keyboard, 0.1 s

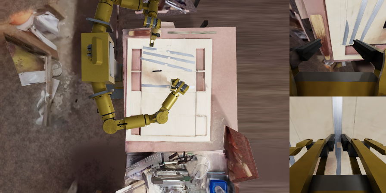R 195 1989 158, 2 100 0, -5 0 -100, 18. L 20 1889 535, -11 99 0, -9 -1 -100, 91. Camera 2025, -2 100 4, 100 2 0

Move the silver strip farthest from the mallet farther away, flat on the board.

R> f1
